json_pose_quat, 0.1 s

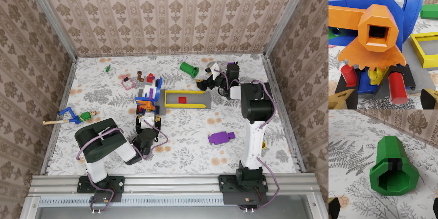R 545 -178 56, 63 71 -32, 75 -66 0, 87. L 295 97 68, 97 -9 -23, -10 -99 -5, 59. Camera -158 1 948, 49 3 -87, 0 -100 -3
{"right": {"position": [0.545, -0.178, 0.056], "rotation": [0.238, -0.741, -0.333, -0.532], "gripper": 0.087}, "left": {"position": [0.295, 0.097, 0.068], "rotation": [0.011, 0.783, -0.056, 0.620], "gripper": 0.059}}

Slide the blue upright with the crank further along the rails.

{"right": {"gripper": 0.088}, "left": {"position": [0.290, 0.101, 0.063], "rotation": [0.010, 0.773, -0.028, 0.634], "gripper": 0.060}}
